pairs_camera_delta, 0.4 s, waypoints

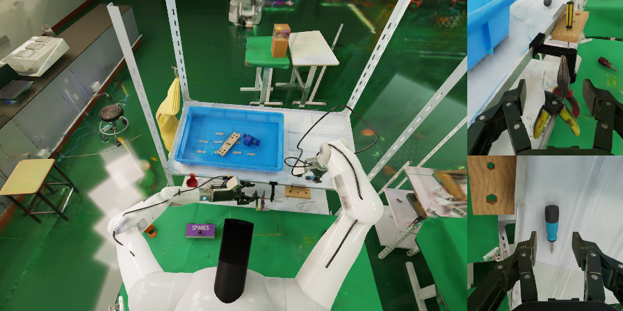R 387 96 1166, 14 29 95, -8 -95 30, 41. L 108 177 1172, 90 2 43, 26 77 -58, 65. Camera 1281, 3 -65 -76

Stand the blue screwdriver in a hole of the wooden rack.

R: position x=+10 y=+10 z=+28 rotation rx=+0.0 ry=+1.8 rz=-1.0 grip=+1 | L: position x=+0 y=+0 z=+0 grip=+1
